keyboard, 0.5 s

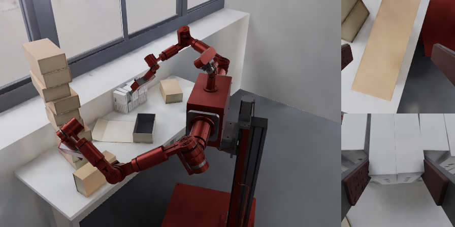R -245 1150 1948, -52 77 38, 60 1 80, 52. L -388 1104 1214, 17 87 47, 94 0 -35, 94. Base. Head -12 41. Camera 1293, 0 56 83, 100 0 0

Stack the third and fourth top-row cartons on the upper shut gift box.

R> d1 r9 s4 x41
